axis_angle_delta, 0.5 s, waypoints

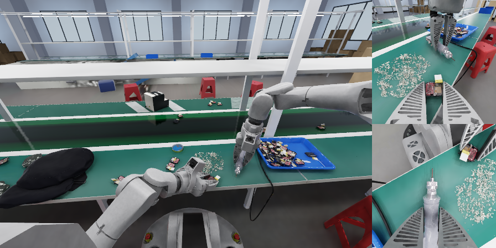R 309 -238 32, 4 7 -100, 43 90 9, 34. L 215 -86 20, 52 -63 -57, -77 -64 0, 40. Base. Camera -240 23 583, 86 1 -51, 0 -100 -1

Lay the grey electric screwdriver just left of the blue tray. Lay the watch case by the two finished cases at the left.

right position: 2.7 3.9 4.2; rotation: 0.15 -0.57 0.81 21.0; gripper: 1.8
left position: 0.0 0.0 0.0; rotation: -0.63 0.69 0.34 0.1; gripper: 3.0
base: 0.0 0.0 0.0
